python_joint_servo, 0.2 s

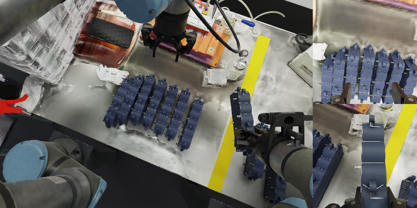R joints -39 -44 -149 -56 80 25, 308 -211 177, 38 17 -91, 41 -91 1, 35. L joints -99 -94 -101 -88 87 -19, 417 87 217, -21 -3 -98, 17 -99 0, 62. Camera 153 11 756, 21 8 -97, 38 -93 0
right.servo_j([-0.676, -0.767, -2.595, -0.979, 1.396, 0.439])
right.gripper.move(0.035)
left.servo_j([-1.729, -1.640, -1.762, -1.541, 1.512, -0.323])
left.gripper.move(0.062)

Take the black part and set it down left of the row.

right.servo_j([-0.526, -0.986, -2.529, -0.857, 1.341, 0.590])
right.gripper.move(0.000)
